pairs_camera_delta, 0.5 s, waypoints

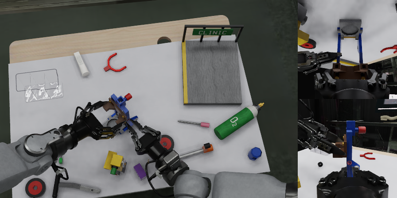R -64 68 1258, -61 -61 50, 77 -60 22, 12. L -98 39 1221, 66 -35 66, -65 -71 27, 79. Camera 1270, 0 -35 -94

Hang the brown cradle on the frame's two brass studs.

R: position x=+0 y=+0 z=-2 rotation rx=-0.1 ry=-0.2 rz=-0.2 grip=+13 | L: position x=+0 y=+0 z=+0 rotation rx=-0.1 ry=-0.1 rz=-0.1 grip=+9
